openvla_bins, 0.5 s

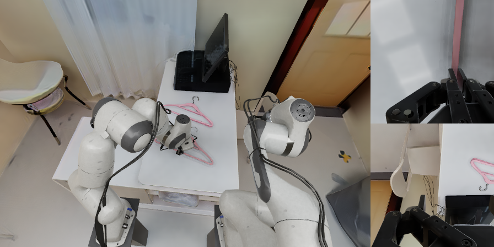R 343 -4 916, 4 10 99, -99 -9 5, 88. L -20 176 1278, -3 58 82, 41 -74 54, 9. Camera 1191, 2 -56 -83

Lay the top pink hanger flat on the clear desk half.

128 128 128 128 128 128 255 126 146 128 128 128 128 0
